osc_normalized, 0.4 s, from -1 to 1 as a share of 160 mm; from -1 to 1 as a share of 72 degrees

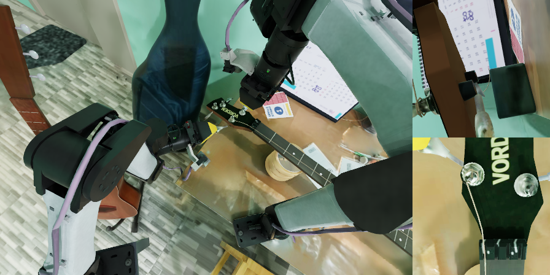R 292 -208 198, 2 2 -100, 65 -76 -1, 22. L 293 -129 58, 16 -99 -5, 15 7 -99, 7. Camera 60 -3 564, 38 -18 -91, -21 -97 10

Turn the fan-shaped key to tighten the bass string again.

[0.000, 0.000, 0.000, 0.000, 0.000, 0.000, 0.52, -0.008, 0.036, 0.003, -0.001, 0.000, -0.003, 0.54]
